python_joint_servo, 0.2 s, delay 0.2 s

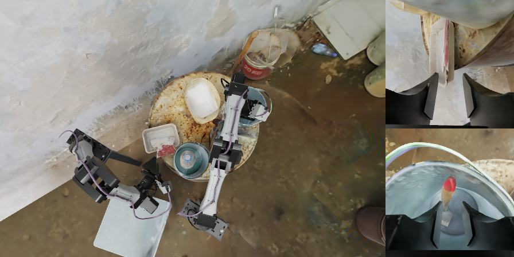R joints 17 151 142 -84 44 107, 506 -253 147, 17 -68 -71, -98 -8 -16, 33. L joints -100 133 63 -34 -67 -37, 98 11 55, 92 -7 -37, -37 -36 -85, 42. Camera 113 -195 1194, 19 12 -98, 51 -86 -1
right.servo_j([0.295, 2.641, 2.482, -1.469, 0.776, 1.876])
right.gripper.move(0.033)
left.servo_j([-1.745, 2.322, 1.106, -0.591, -1.175, -0.653])
left.gripper.move(0.042)

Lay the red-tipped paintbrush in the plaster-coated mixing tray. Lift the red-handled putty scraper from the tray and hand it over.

right.servo_j([0.299, 2.606, 2.501, -1.502, 0.772, 1.905])
left.servo_j([-1.750, 2.331, 1.105, -0.647, -1.222, -0.673])
